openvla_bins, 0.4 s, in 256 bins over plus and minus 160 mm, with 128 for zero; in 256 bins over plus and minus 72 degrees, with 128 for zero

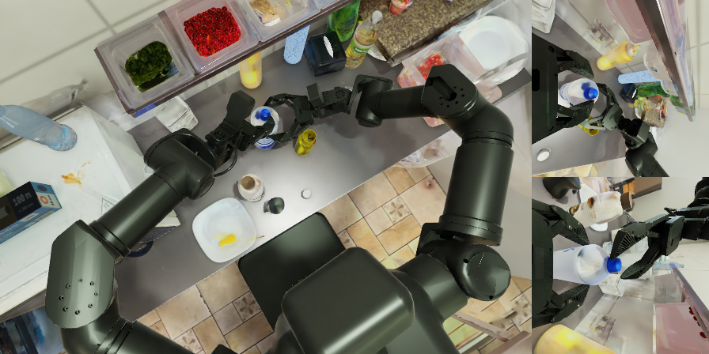R -16 -167 882, -93 22 28, -18 -97 16, 85. L -13 -187 806, 41 -53 74, 84 54 -8, 56. Camera 1006, 0 -16 -99

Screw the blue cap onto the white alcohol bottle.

128 127 128 128 128 128 192 128 127 127 128 119 69 152
